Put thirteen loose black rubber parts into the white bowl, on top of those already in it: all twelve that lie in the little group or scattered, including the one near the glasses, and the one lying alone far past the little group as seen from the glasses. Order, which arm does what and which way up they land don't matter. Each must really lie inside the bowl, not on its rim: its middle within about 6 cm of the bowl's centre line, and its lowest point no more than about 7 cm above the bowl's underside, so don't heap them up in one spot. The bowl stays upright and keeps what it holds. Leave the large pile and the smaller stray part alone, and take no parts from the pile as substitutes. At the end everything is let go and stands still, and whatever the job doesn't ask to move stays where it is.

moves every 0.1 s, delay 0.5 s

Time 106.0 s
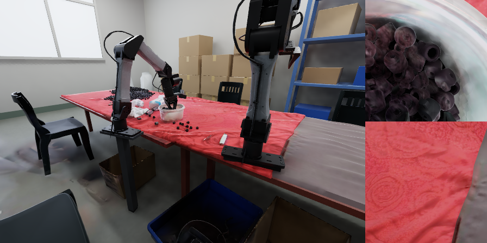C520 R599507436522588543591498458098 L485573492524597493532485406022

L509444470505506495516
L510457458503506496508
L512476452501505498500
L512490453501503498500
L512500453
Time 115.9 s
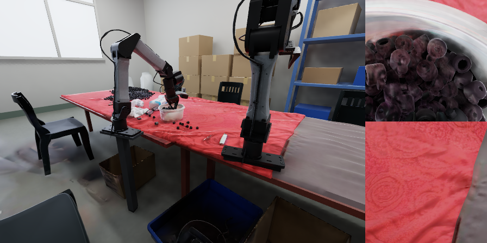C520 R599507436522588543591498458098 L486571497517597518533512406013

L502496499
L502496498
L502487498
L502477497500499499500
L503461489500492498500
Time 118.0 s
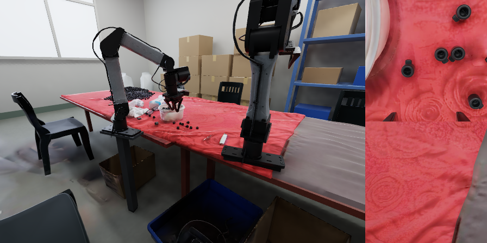C520 R599507436522588543591498458098 L488564464511597520573506432037

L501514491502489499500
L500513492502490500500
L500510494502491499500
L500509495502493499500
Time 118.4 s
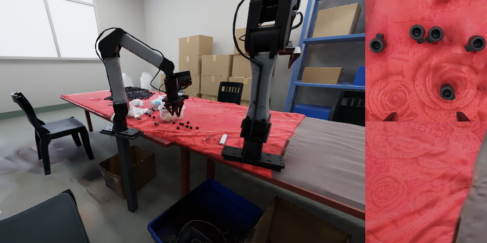C520 R599507436522588543591498458098 L489568457512597521583502444037

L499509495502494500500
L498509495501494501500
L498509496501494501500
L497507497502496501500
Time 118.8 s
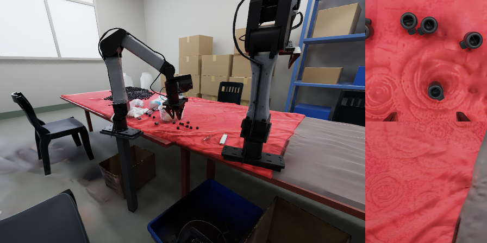C520 R599507436522588543591498458098 L490571454511597521587501451037

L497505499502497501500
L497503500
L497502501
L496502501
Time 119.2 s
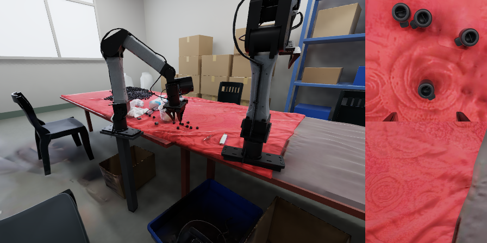C520 R599507436522588543591498458098 L491573452511597522590499456037

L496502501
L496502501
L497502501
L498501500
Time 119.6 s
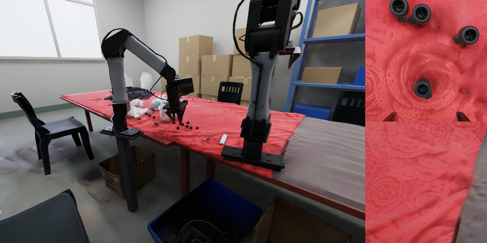C520 R599507436522588543591498458098 L491574451511597522591499458037

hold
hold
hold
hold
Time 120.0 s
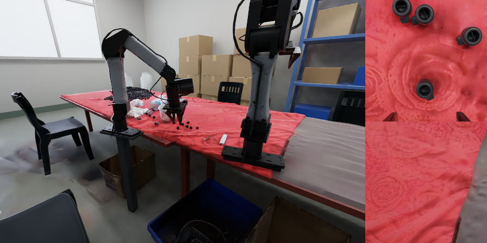C520 R599507436522588543591498458098 L491574451511597523591500458037

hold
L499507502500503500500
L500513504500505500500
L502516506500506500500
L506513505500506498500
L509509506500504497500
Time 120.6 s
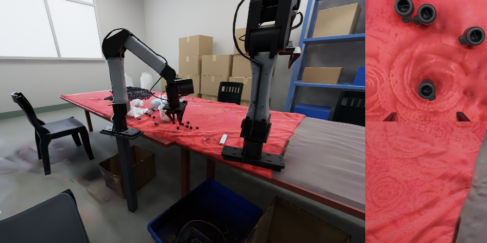C520 R599507436522588543591498458098 L490575451510597524591501458037

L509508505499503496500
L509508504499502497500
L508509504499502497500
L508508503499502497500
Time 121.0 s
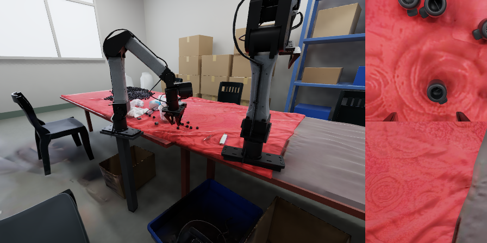C520 R599507436522588543591498458098 L489579452508597524589504455037

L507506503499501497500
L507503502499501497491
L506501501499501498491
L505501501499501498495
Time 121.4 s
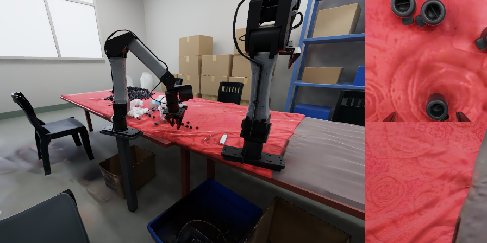C520 R599507436522588543591498458098 L489582453509597524588503454037

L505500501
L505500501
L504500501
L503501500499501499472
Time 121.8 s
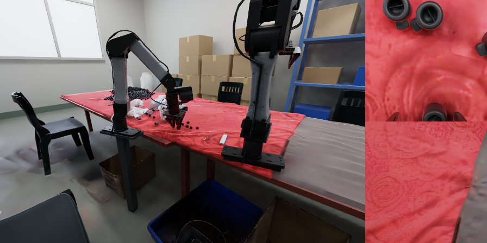C520 R599507436522588543591498458098 L490583453510597524588502453028

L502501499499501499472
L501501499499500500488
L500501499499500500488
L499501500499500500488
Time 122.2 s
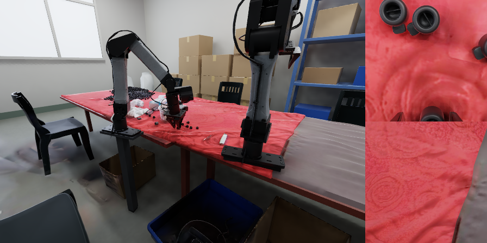C520 R599507436522588543591498458098 L491584454511596524588502453028

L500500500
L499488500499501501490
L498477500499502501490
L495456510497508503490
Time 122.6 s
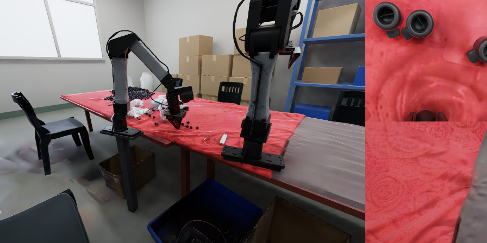C520 R599507436522588543591498458098 L491584454512596523588501452013

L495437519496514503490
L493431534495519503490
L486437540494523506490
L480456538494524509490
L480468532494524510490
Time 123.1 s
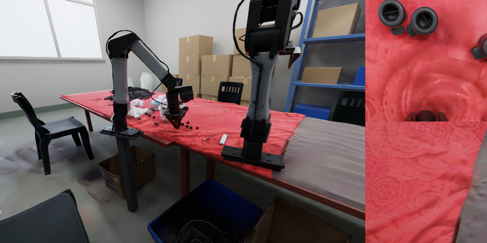C520 R599507436522588543591498458098 L490581454509597521587502450013

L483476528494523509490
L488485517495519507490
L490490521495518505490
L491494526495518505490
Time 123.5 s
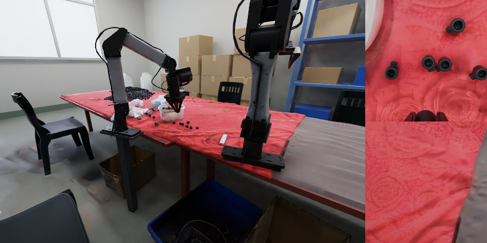C520 R599507436522588543591498458098 L490561470512598517580500440013

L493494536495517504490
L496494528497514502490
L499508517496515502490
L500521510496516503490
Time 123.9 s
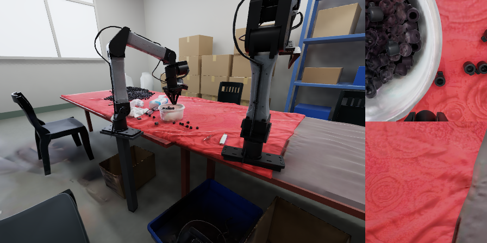C520 R599507436522588543591498458098 L485556480507599511569503427013

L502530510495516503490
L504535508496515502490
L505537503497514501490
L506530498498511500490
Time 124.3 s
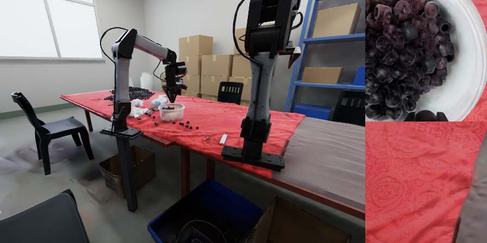C520 R599507436522588543591498458098 L483557491503600506560503420013

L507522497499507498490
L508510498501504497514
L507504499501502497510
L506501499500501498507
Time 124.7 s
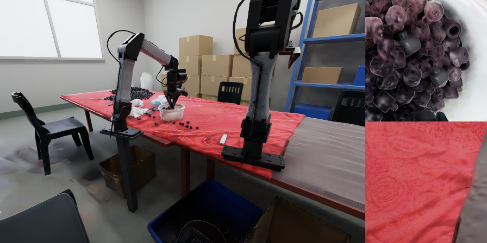C520 R599507436522588543591498458098 L482568493498600500548501412013

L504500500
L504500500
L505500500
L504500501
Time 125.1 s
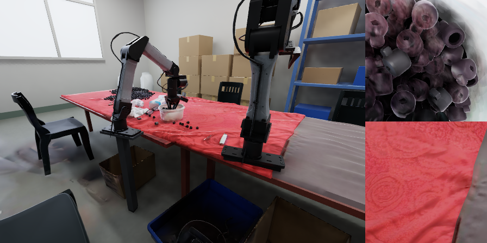C520 R599507436522588543591498458098 L482574492498600499543500410024

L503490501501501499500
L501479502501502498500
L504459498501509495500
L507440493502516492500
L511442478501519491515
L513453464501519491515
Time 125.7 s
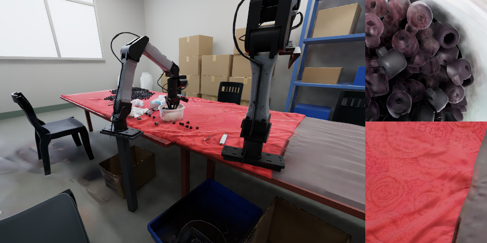C520 R599507436522588543591498458098 L483574492498600499543500410022

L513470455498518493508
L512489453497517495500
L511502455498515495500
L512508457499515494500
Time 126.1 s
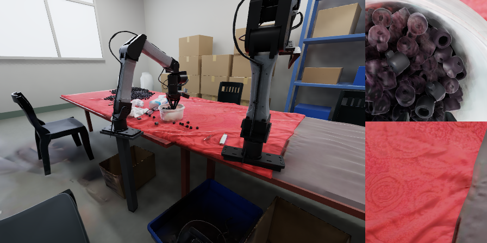C520 R599507436522588543591498458098 L486563492504600502533501406029

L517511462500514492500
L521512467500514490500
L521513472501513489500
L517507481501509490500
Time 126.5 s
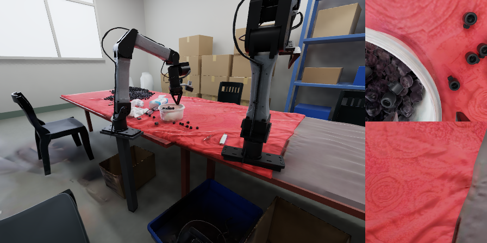C520 R599507436522588543591498458098 L491559478510600500513499401037

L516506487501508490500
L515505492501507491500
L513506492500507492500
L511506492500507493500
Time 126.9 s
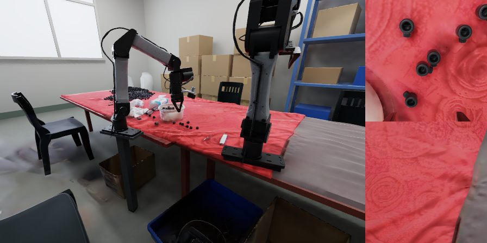C520 R599507436522588543591498458098 L495566466513599497497498400037

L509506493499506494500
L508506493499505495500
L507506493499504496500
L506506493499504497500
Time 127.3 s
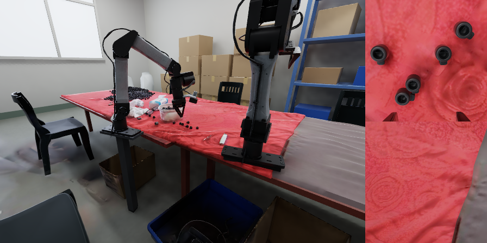C520 R599507436522588543591498458098 L499570462518598497489499401037

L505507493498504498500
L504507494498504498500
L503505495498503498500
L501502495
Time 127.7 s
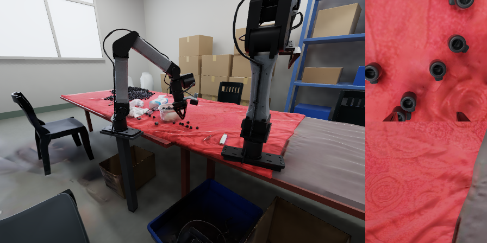C520 R599507436522588543591498458098 L501573461522597497484501401037

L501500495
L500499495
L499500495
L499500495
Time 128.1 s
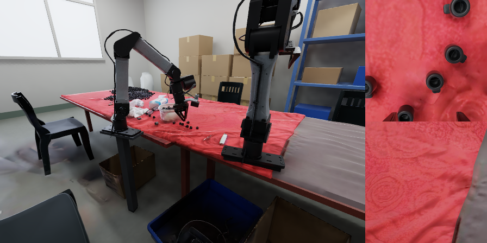C520 R599507436522588543591498458098 L502575460524597497481501402037

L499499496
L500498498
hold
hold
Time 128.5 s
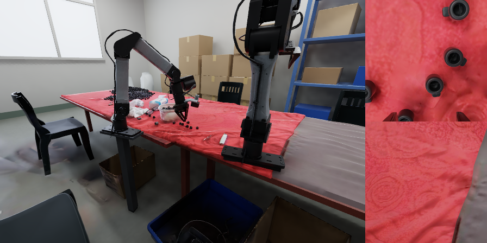C520 R599507436522588543591498458098 L502575460524597496480501402037

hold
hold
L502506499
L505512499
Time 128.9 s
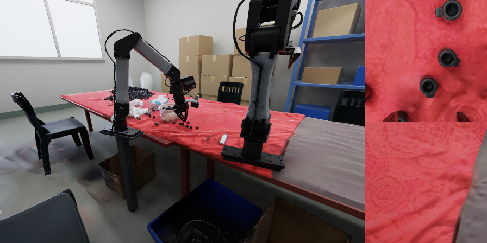C520 R599507436522588543591498458098 L502575459524597495480500402037

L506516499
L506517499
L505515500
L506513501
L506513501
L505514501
